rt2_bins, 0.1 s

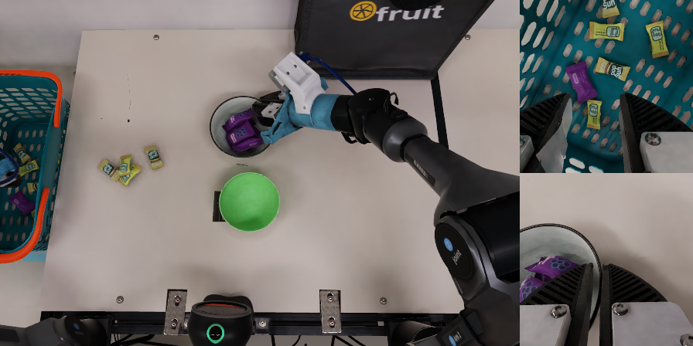R 429 -23 202, 39 65 -65, 76 -63 -18, 7. L 283 515 119, 20 9 -98, 51 -86 3, 40. Camera 109 -25 847, 27 1 -96, 0 -100 -1

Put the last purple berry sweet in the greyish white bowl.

0 128 128 128 128 128 128 255 126 130 121 128 130 131 148
